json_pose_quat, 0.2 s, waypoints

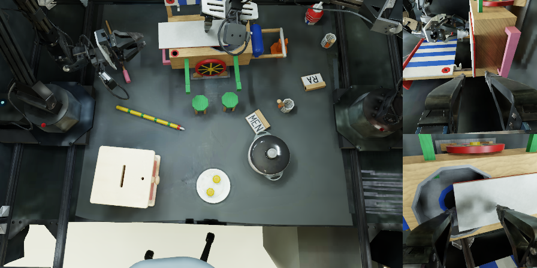R 229 -7 131, -2 25 -97, -7 97 25, 59. L 198 216 121, 28 -96 0, 1 0 -100, 28. Camera -239 26 818, 22 1 -97, 2 -100 -1
{"right": {"position": [0.229, -0.007, 0.131], "rotation": [0.007, 0.036, -0.992, -0.124], "gripper": 0.059}, "left": {"position": [0.198, 0.216, 0.121], "rotation": [0.102, -0.096, 0.700, -0.701], "gripper": 0.028}}

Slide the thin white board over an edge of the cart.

{"right": {"position": [0.228, -0.004, 0.136], "rotation": [0.004, 0.038, -0.991, -0.128], "gripper": 0.060}}
